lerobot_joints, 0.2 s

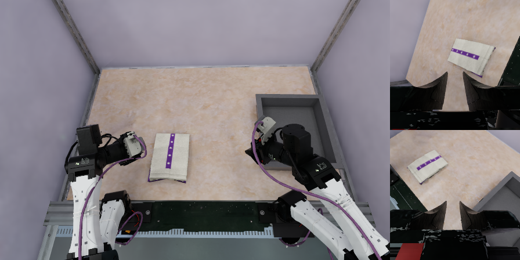R joints 26 36 39 -35 -18 -9, 185 -162 190, 59 64 -50, 72 -69 -3, 34. L joints 11 39 46 -59 50 72, 190 231 195, 53 -67 -52, -84 -37 -39, 40. Camera -173 7 947, 50 3 -87, 1 -100 -3
{"right_j1.pos": 26.0, "right_j2.pos": 35.6, "right_j3.pos": 39.1, "right_j4.pos": -35.4, "right_j5.pos": -18.0, "right_j6.pos": -9.3, "right_grip.pos": 38, "left_j1.pos": 10.5, "left_j2.pos": 38.7, "left_j3.pos": 46.0, "left_j4.pos": -58.9, "left_j5.pos": 49.5, "left_j6.pos": 71.8, "left_grip.pos": 45}

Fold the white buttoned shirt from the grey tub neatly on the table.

{"right_j1.pos": 14.2, "right_j2.pos": 38.8, "right_j3.pos": 50.6, "right_j4.pos": -48.3, "right_j5.pos": -18.0, "right_j6.pos": -13.4, "right_grip.pos": 46, "left_j1.pos": 33.8, "left_j2.pos": 52.0, "left_j3.pos": 57.1, "left_j4.pos": -83.7, "left_j5.pos": 57.9, "left_j6.pos": 86.3, "left_grip.pos": 46}
